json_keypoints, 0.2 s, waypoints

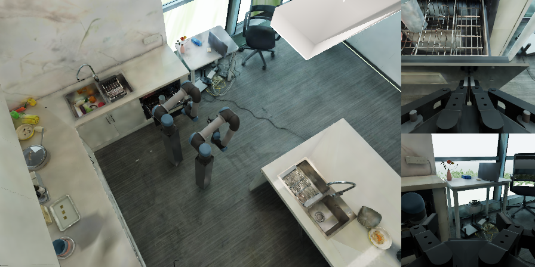R 467 20 82, 66 74 -12, 74 -67 0, 85. L 512 478 -193, 19 60 -78, 95 -30 -1, 1. Camera -773 -823 2602, 35 28 -89, 65 -76 1
{"right": {"points": [387.4, -68.7, 97.3, 427.9, 54.9, 82.4, 505.8, -14.9, 82.3]}, "left": {"points": [489.2, 405.9, -100.1, 521.7, 474.8, -193.4, 501.4, 481.2, -193.3]}}

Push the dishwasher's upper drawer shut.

{"right": {"points": [387.4, -69.0, 97.3, 427.6, 54.7, 82.3, 505.9, -15.2, 82.1]}, "left": {"points": [509.6, 468.5, -104.5, 543.1, 542.1, -193.8, 524.0, 548.2, -193.7]}}
